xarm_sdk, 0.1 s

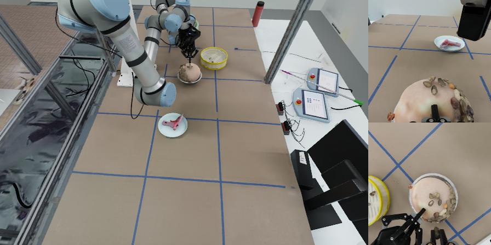R 365 -41 263, 4 13 -99, -66 -74 -12, 12. L 395 -1 146, 6 -79 -61, -100 -7 0, 0. Camera 422 -1139 995, -3 58 -82, 100 6 0
right.set_servo_cartesian([365.0, -41.5, 263.3, -172.8, 3.4, -41.0])
right.set_gripper_position(112)
left.set_servo_cartesian([395.2, -1.5, 146.2, -179.8, -52.1, -86.0])
left.set_gripper_position(0)

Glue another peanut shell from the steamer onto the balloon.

right.set_servo_cartesian([365.4, -42.6, 251.8, -172.9, 3.4, -41.1])
right.set_gripper_position(2)
left.set_servo_cartesian([395.2, -1.5, 146.3, -179.9, -52.1, -85.9])
